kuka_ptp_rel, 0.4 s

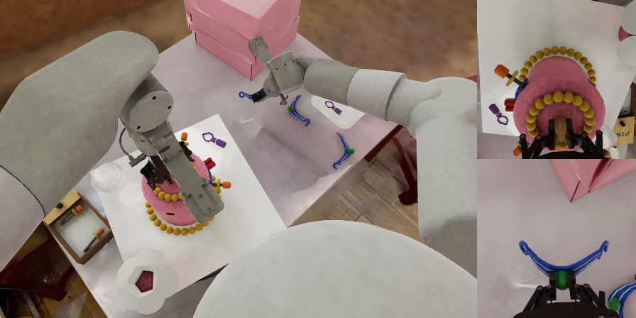R joints 76 40 -101 -63 119 36 -31, 599 -303 62, 42 -3 -91, -5 -100 1, 16. L joints -143 10 133 -93 -46 -26 -68, 361 42 342, -1 0 -100, -21 98 0, 14. Camera 108 37 897, 37 -19 -91, -47 -89 0

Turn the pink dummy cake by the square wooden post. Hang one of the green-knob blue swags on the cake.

R: PTP_REL {A1 -0.07, A2 0.02, A3 0.06, A4 -0.02, A5 -0.06, A6 -0.01, A7 0.01}
R: GRIP(2.5)
L: PTP_REL {A1 -0.91, A2 -0.32, A3 0.80, A4 -0.71, A5 -6.94, A6 15.22, A7 -0.98}
L: GRIP(0.0)
